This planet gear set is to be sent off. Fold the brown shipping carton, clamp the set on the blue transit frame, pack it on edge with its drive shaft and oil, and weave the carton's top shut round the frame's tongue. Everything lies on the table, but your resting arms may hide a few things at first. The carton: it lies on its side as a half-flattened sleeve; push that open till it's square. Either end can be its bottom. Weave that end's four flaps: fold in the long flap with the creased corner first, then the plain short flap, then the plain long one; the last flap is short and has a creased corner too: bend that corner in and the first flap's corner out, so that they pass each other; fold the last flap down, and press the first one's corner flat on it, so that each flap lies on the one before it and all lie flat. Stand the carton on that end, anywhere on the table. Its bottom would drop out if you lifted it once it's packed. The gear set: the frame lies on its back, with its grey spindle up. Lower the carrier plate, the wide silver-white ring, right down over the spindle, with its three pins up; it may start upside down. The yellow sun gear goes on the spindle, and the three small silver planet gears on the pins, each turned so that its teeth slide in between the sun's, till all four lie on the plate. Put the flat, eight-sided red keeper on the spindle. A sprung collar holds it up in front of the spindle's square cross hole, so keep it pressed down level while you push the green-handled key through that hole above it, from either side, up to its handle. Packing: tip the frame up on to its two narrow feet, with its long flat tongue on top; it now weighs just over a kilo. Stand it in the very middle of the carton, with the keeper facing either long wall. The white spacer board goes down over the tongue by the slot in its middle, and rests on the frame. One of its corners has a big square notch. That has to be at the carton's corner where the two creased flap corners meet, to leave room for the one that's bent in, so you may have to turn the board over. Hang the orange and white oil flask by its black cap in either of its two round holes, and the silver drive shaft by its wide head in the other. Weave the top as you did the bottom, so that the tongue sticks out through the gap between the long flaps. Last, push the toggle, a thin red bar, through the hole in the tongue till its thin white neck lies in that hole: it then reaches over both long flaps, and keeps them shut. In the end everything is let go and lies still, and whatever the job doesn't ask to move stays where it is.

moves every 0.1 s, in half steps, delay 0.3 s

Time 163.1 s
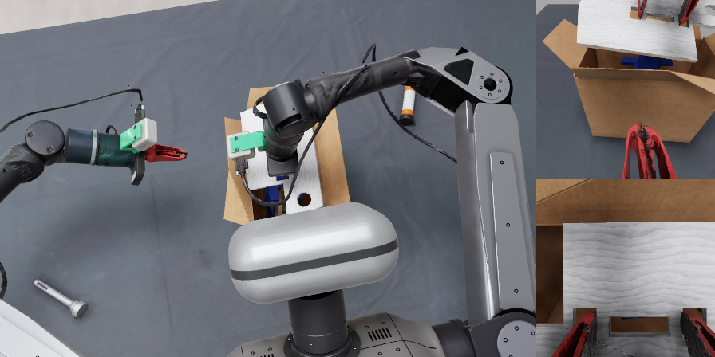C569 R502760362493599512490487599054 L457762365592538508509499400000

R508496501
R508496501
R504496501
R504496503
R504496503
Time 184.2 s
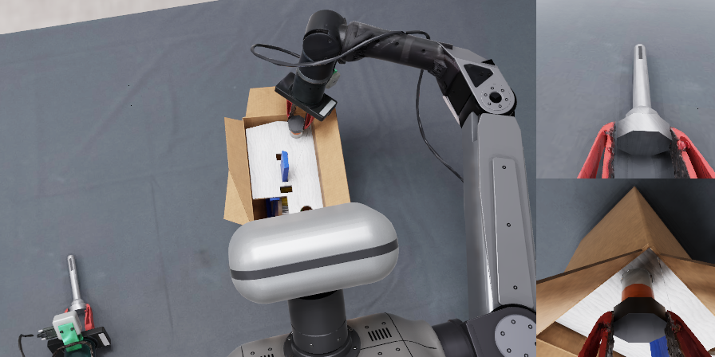C569 R510774385487597482581499441033 L399821306476541588597500526033

R500518502
R500518502
R498510502
hold
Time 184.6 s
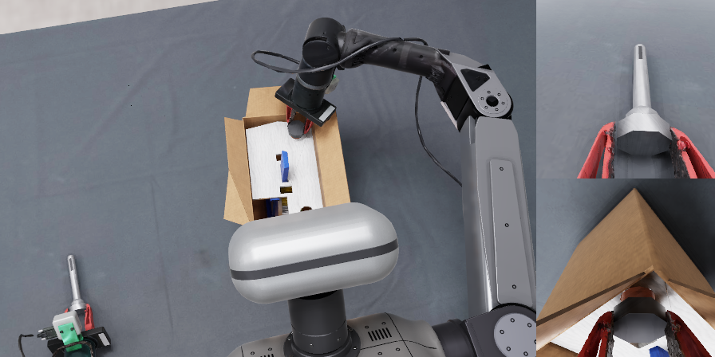C569 R511778385487597481581499441033 L399821306476541588597500526033

hold
hold
R500498502502502500514 L498470502
R500500502502502500507 L495442503
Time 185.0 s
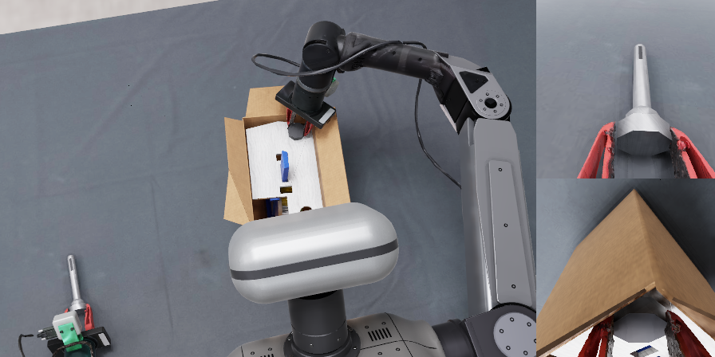C569 R511780385487597481581499441033 L399821306476541588597500526033

R500500502500500500505 L484420509502496500490
L466408516504490503490
R500470498 L453392534507482497490
R504442499 L444378549508478491490
R510428500504496499460 L449366564515476486490
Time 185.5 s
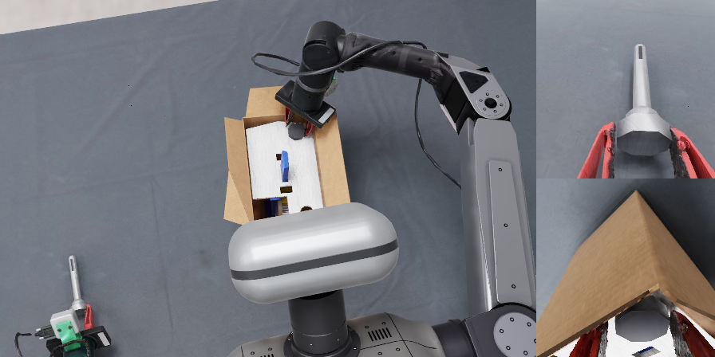C569 R510780386487597482580500441040 L400814305477546586596496528033

R519434497504492499460 L459360576519476483490
R542440496508482501475 L484364587522480480490
R558440495514474503494 L503364594525484476490
R589432494520460502500 L531368606528492471490
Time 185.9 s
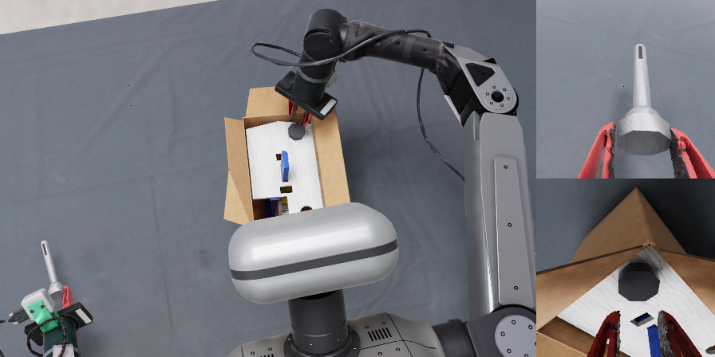C569 R511768385487598483582501443006 L393794313469549581588484544033

R607424492526448501500 L552372611529498467490
R607434493530448504500 L574378614527506466490
R599448494530448504500 L591384615524512468490
R581472491528448503500 L601392610517516473490
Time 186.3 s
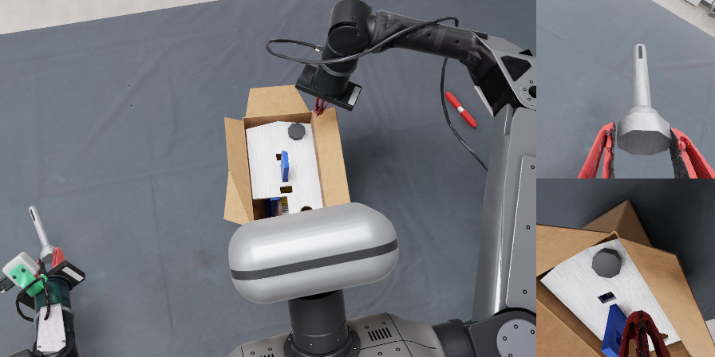C569 R525755383489599492595508471000 L398777328472550582577461550033

R567484490528448505500 L608400606515520476490
R550506491526448505500 L617404601510524479490
R542522492526450503500 L621410594505524483490
R524542492526450503500 L631412585503524486490
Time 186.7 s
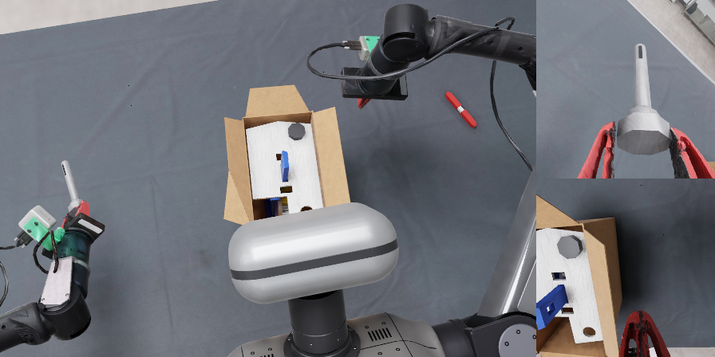C569 R541748381486599508598512514000 L416763346490550586569442542033

R510558490524450502500 L638416581500526490490
R494574491522450502500 L643420571493526493490
R483584493522450504500 L644420566491524494490
R479574494516462503500 L651418555488522498490
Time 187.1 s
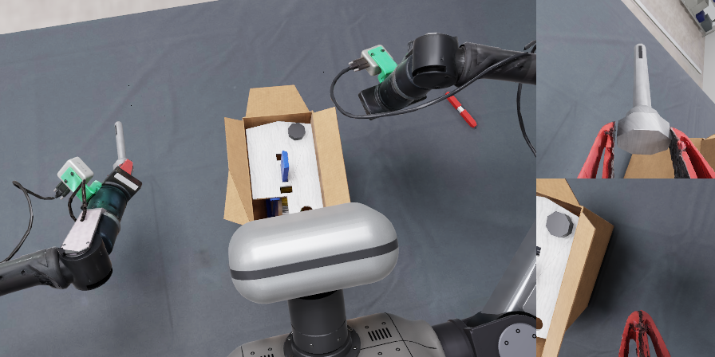C569 R545753380480596520587508548000 L435755358506555583566435538033

R481558492510474502500 L654422547484520499490
R485532495506484501500 L660424534480516500490
R491518494502492500500 L662428524475512502490
R494510497 L660434503471508503490
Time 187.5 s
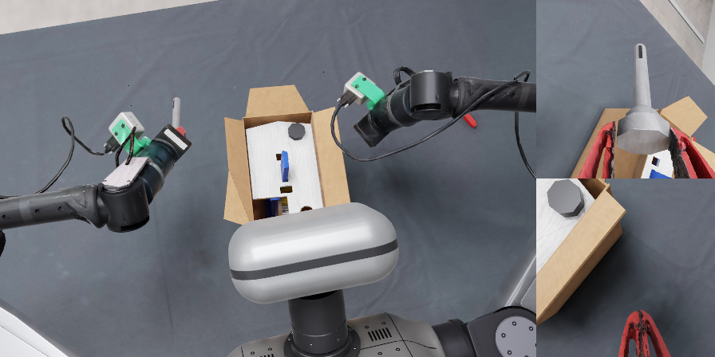C569 R542768380470592527567500574000 L462745369519568571567438542033

R496510497500496500500 L654440490467504502490
R496506497 L639452473463500501490
R496504497 L623462462461496501490
R496502497 L596478453462496499490
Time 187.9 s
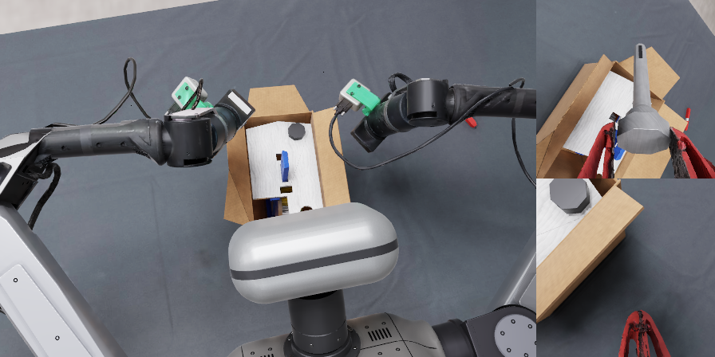C569 R541770380469591527565500576000 L486737371522582553565447554033

R498502498 L574490451464494499490
L550510450465492500490
L536522450466492498490
L523540443460492497490
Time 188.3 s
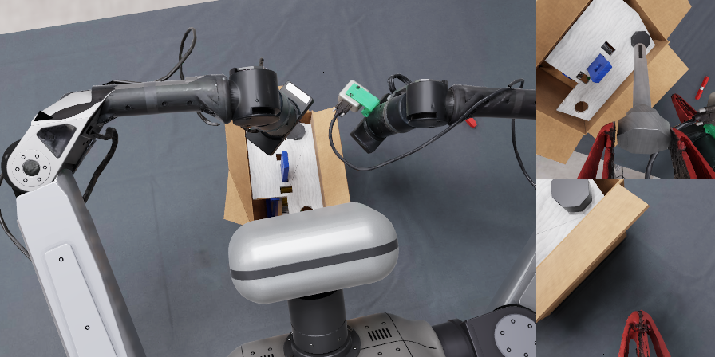C569 R541771380469591526564500577000 L507733363523594525561466571033

L513554439456492496490
L501558449464494495490
L494554458472494497490
L493540474482496499490
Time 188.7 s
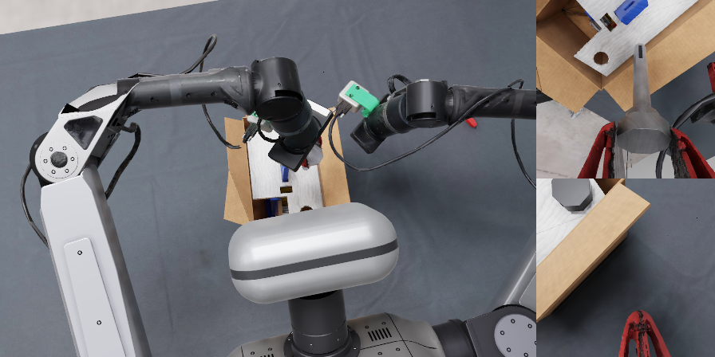C569 R541771380469591526564500577000 L514737352526597501555484582033

L492528490492498501490
L493514497496498501490
L493506497496500501490
L492502499
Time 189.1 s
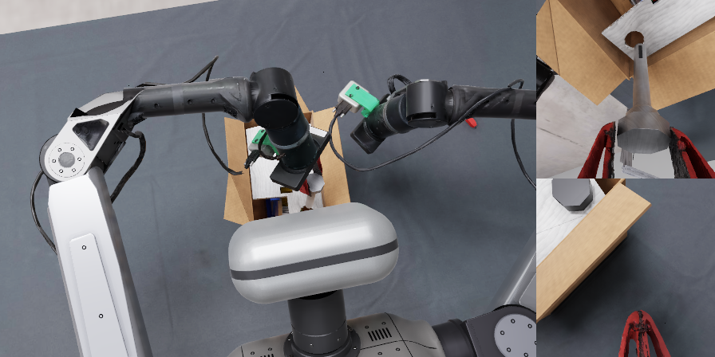C569 R541771380469591526564500577000 L515747345529594484552498585033

L492500501
L491498502
L491498502
L491498502
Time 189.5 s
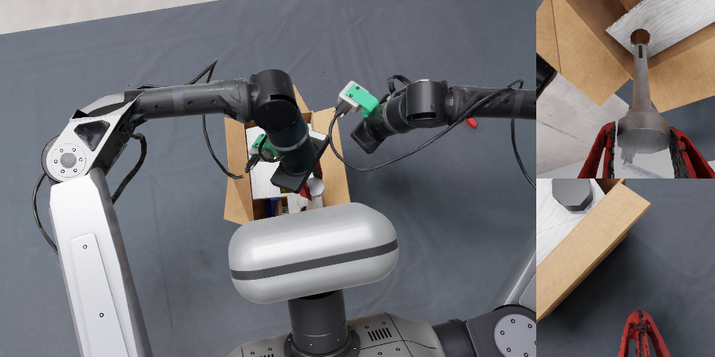C569 R541771380469591526564500577000 L515748344529594482551500586033

L494498501
L496498501
hold
hold
hold
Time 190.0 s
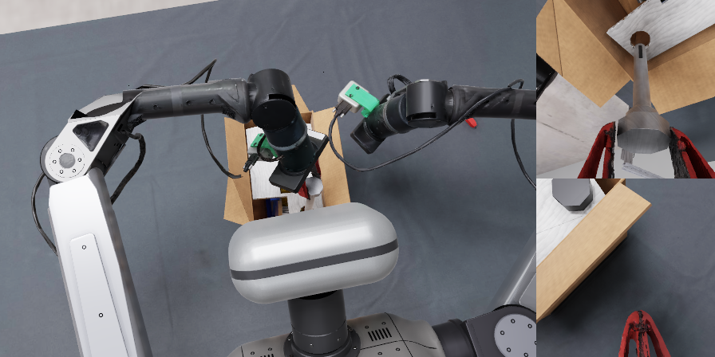C569 R541771380469591526564500577000 L514748344529594482551500586033

hold
L498508502
L493516505
L493530503
L496542499
L499550496
L501554496
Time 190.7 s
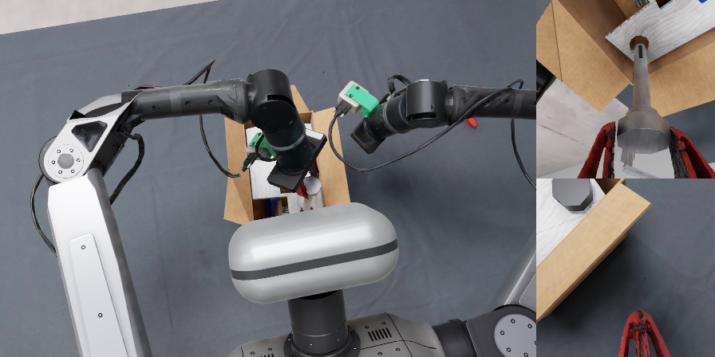C569 R541771380469591526564500577000 L513750345529594484552499586033

L500556498
L501556496
L501556494
L501558494
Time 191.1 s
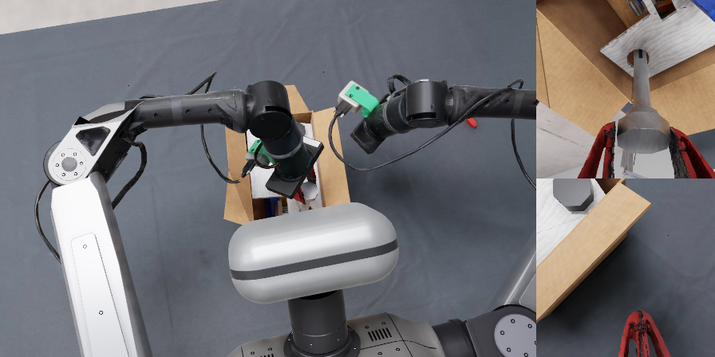C569 R541771380469591526564500577000 L513759345529594484552499585033

L501556496
L501554496
L501542496
L501532496
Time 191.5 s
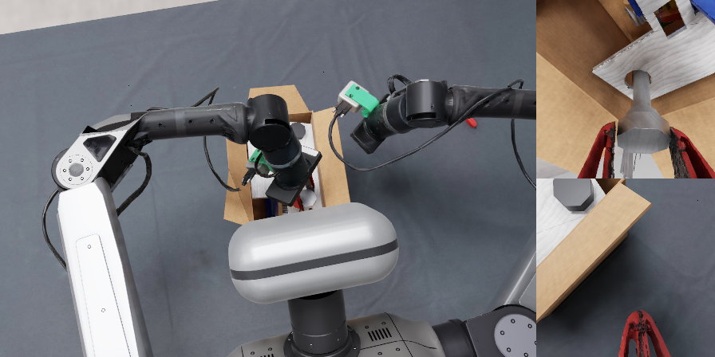C569 R541771380469591526564500577000 L513768345529594484552499585033

L500526498
L500524500500498500490
L502522500
L502524498
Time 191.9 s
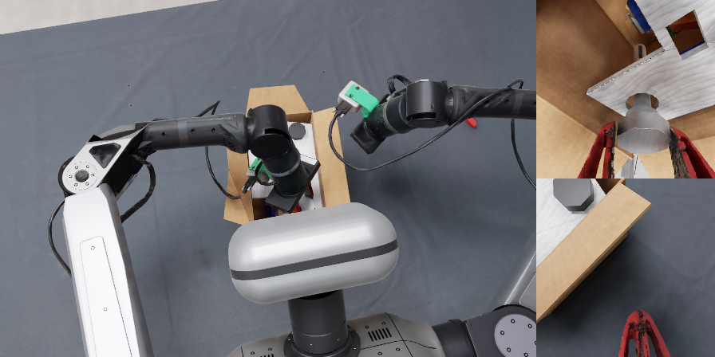C569 R541771380469591526564500577000 L513775344529594483552500585033

L503516496
L500512500
L498508502
L498508502
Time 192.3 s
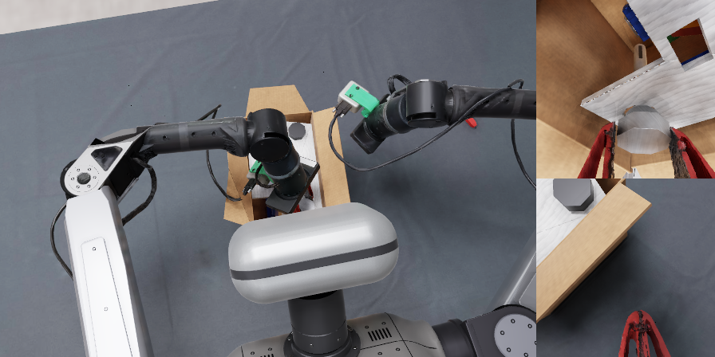C569 R541771380469591526564500577000 L513777344529594483552500585033

L498508502
L497508504
L497506504
L497506504
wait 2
L500496502
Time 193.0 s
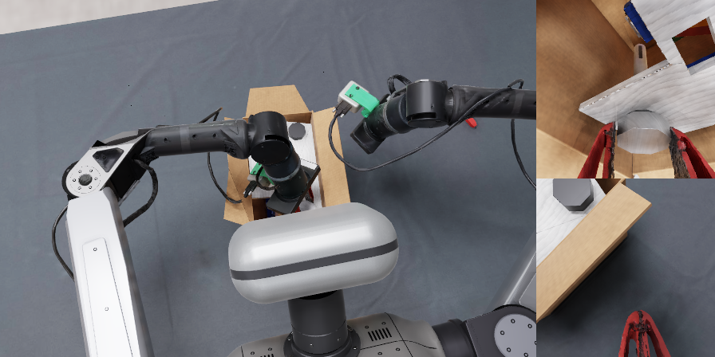C569 R541771380469591526564500577000 L513779344529594482552500586033

L500496502
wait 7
L500500502502502500514
L500500502502502500508
L500500500500500500505
L504502491
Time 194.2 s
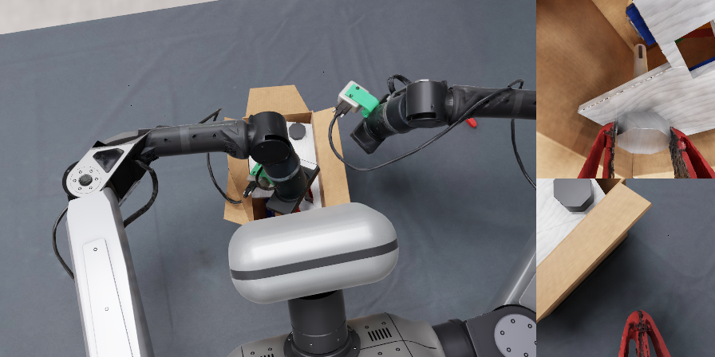C569 R541771380469591526564500577000 L513779344529594482552500586034

L506504491
L503504493
L503502493
L503502494
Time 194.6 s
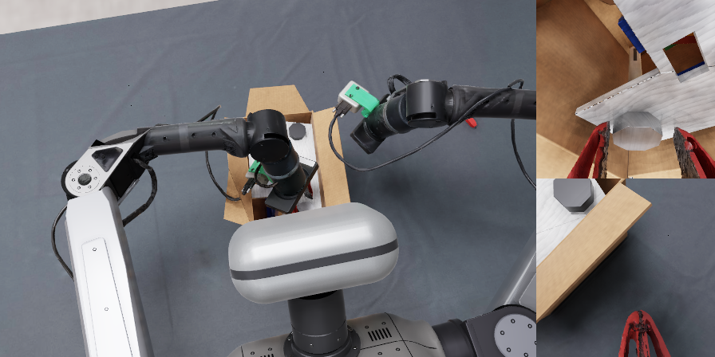C569 R541771380469591526564500577000 L513778345528595484551499586040

hold
L503470496
L503438496
L499428504507506497461
L498432510511510498461
L495448505515520497476
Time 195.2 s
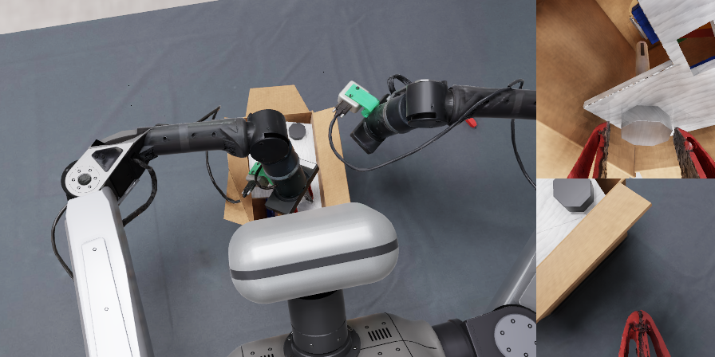C569 R541771380469591526564500577000 L513776343528594481552502586040

L493458503519528495500
L493466497523538494500
L491470496526546493500
L489476492530558493500
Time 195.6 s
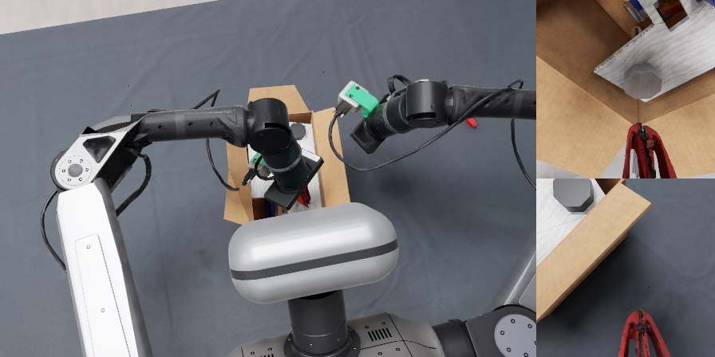C569 R541771380469591526564500577000 L513765343529594484564493577000

L485480491534566492500
L486482485534568492500
L486482485534564494500
L485484481534568494500
